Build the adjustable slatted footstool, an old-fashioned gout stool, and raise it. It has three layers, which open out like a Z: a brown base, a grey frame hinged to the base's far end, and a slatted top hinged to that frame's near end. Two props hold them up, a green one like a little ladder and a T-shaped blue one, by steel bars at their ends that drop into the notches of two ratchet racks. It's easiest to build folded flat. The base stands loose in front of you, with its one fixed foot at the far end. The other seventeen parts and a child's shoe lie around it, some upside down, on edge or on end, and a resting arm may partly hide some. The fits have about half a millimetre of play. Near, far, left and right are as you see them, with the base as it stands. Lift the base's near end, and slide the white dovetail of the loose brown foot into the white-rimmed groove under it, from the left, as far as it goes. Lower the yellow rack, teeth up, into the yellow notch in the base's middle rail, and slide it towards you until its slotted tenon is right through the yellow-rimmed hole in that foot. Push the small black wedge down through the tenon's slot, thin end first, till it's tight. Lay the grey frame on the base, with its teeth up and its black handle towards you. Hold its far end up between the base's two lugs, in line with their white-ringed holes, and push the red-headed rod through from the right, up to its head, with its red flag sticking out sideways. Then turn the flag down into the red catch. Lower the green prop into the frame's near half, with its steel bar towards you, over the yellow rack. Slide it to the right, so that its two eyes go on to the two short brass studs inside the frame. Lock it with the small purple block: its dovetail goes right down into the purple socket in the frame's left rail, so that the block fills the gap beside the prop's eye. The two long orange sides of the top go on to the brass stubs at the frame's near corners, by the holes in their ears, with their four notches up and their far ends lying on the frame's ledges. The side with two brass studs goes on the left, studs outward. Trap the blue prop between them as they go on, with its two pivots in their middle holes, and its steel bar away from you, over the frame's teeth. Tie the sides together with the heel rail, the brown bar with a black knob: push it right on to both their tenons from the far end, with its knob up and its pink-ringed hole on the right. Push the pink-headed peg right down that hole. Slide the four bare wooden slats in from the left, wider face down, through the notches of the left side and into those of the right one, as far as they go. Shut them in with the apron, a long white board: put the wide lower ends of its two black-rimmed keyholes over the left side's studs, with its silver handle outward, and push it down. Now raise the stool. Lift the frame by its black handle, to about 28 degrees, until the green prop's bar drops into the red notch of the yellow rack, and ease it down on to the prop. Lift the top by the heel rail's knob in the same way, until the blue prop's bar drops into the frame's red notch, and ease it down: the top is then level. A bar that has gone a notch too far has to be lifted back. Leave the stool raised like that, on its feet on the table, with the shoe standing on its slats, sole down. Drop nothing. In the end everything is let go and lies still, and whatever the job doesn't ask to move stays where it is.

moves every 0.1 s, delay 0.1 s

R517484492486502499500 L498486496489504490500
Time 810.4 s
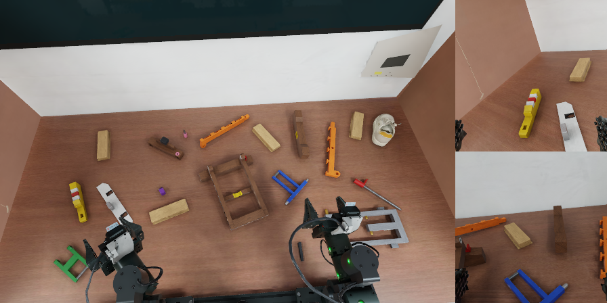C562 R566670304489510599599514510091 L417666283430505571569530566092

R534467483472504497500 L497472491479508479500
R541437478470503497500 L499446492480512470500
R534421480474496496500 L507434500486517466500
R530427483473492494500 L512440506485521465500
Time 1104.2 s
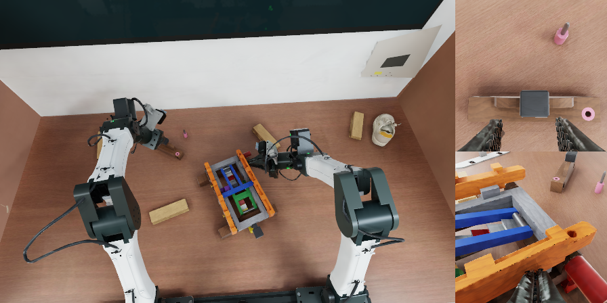C562 R516692342407535510510500599000 L436692371522586546589501455039

hold
hold
hold
hold
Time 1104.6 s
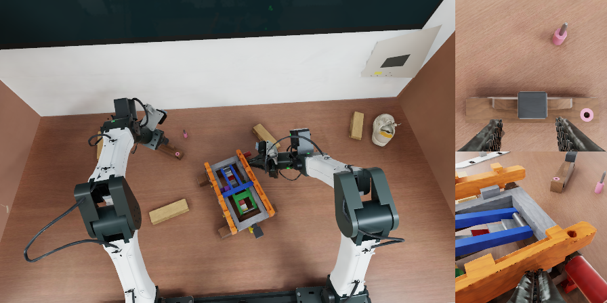C562 R516692342407535509510500599000 L436692371522586546589501455039

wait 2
L501507502500500500512
L502514504500500500512
L502519505499500500506
L503522503
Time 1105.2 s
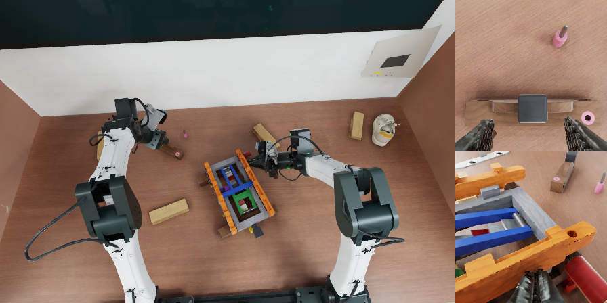C562 R516692342407535509510500599000 L437694372523586546589501454050

L502520503
L500512503
L500511501
L500512501
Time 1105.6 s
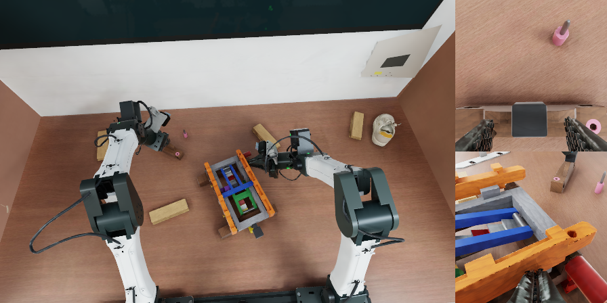C562 R516692342407535509510500599000 L438698373523586545589501454050

L500514501
L501517500
L501519499
L500515498
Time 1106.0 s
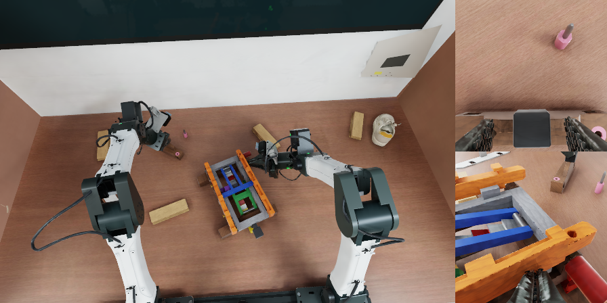C562 R516692342407535509510500599000 L438700374523586546589501453050

L499512497
L499510496
L499510496
L499510496
L499510496
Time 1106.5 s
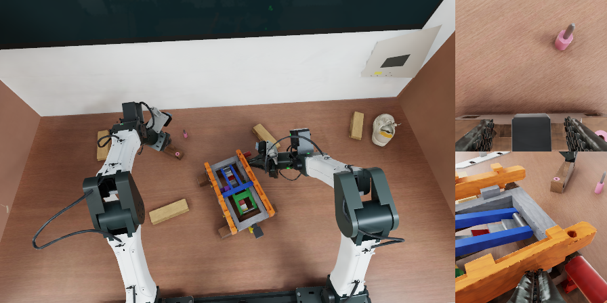C562 R516692342407535509510500599000 L438701374523586546588501453050

L499509496
L498507497
L499504499
L499503500
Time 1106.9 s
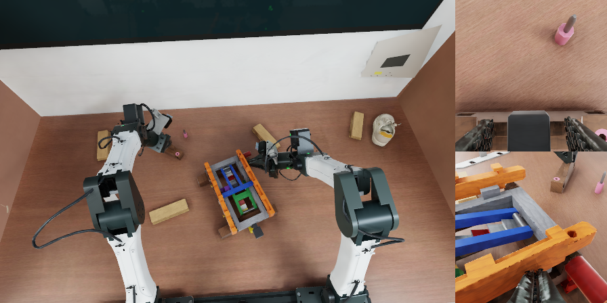C562 R516692342407535509510500599000 L438703373523586545589500454050

hold
hold
hold
hold
L500499500500501500460
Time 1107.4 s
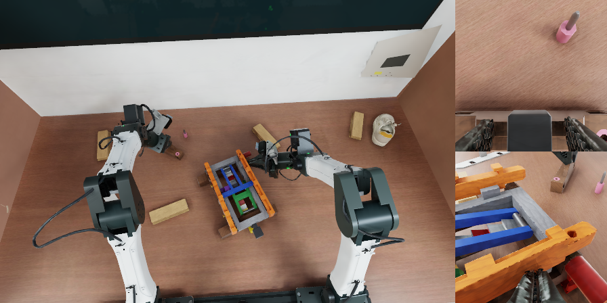C562 R516692342407535509510500599000 L438703373522587545589500455050

L500499500500501500460
L500499500500501500471
L500499500500501501475
L500499500500501501475
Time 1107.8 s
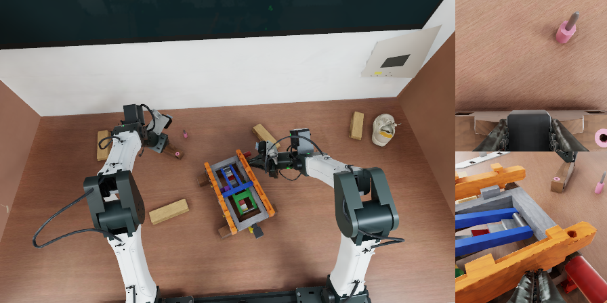C562 R516692342407535509510500599000 L438703373523587545589500455026

L500499500500501501475
hold
hold
hold
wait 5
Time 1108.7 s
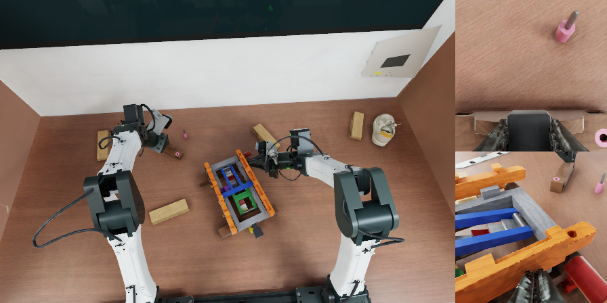C562 R516692342407535509510500599000 L438703373522587544589500454026

hold
hold
L500485501
L500470500500499500490
